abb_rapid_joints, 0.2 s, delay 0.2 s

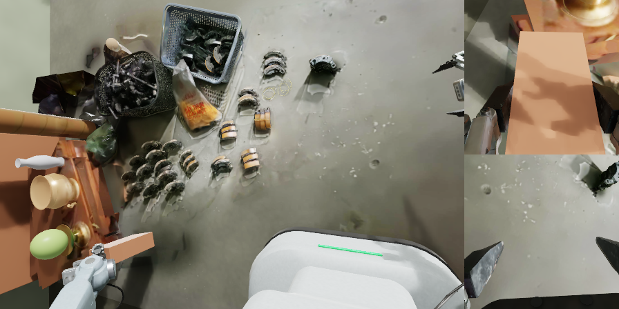R joints -28 39 -18 84 -5 7 -69, 446 -201 225, 2 50 -87, 93 32 20, 101. L joints -19 30 111 -78 -147 -19 -26, -101 897 261, -17 71 -68, 97 23 0, 65. Camera 295 -2 991, 1 41 -91, 0 -91 -41
T_ROB_R: MoveAbsJ [-28.5,38.7,-18.3,84.1,-4.9,7.0,-69.4], vmax, fine, tool0;
T_ROB_R: g_MoveTo 100.7;
T_ROB_L: MoveAbsJ [-18.9,30.4,110.6,-78.4,-146.5,-19.2,-26.3], vmax, fine, tool0;
T_ROB_L: g_MoveTo 65.1;

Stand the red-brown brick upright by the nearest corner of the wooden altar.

T_ROB_R: g_MoveTo 101.4;
T_ROB_L: MoveAbsJ [-29.0,28.5,120.7,-71.9,-146.3,-18.9,-24.3], vmax, fine, tool0;
T_ROB_L: g_MoveTo 24.7;
